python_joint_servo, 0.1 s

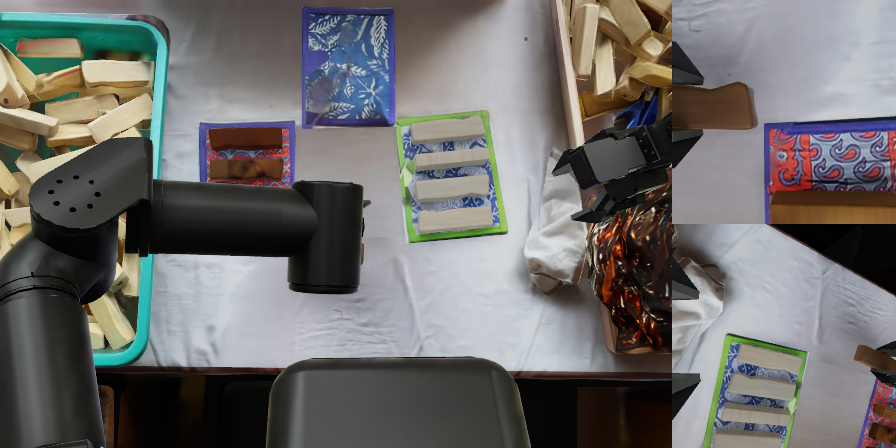R joints -23 -61 37 -99 3 2 81, 374 -276 193, -15 41 -90, 94 34 0, 55. L joints -65 18 -104 -100 -130 -74 11, 313 49 60, -1 0 -100, 100 -4 -1, 32. Camera 146 33 1171, 19 0 -98, 0 -100 0
right.servo_j([-0.398, -1.062, 0.645, -1.736, 0.047, 0.041, 1.415])
right.gripper.move(0.055)
left.servo_j([-1.139, 0.308, -1.814, -1.746, -2.271, -1.295, 0.189])
left.gripper.move(0.032)

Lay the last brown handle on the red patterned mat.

left.servo_j([-1.158, 0.305, -1.831, -1.743, -2.235, -1.282, 0.167])
left.gripper.move(0.000)
